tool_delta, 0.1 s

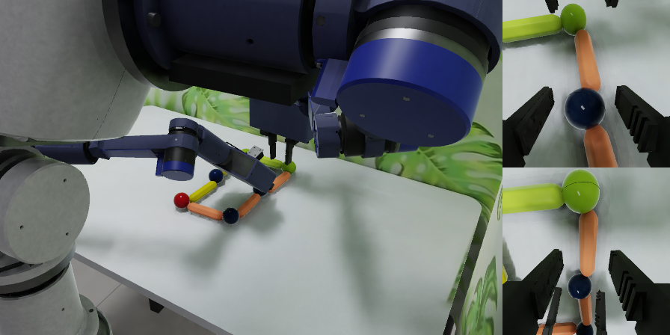R 65 549 961, 0 100 -1, 81 0 -59, 34. L 18 581 909, 48 71 51, 72 0 -69, 47. Camera 622, 0 52 86, 100 0 0

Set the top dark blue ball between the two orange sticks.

R501500493500500500501 L510500490500500500501
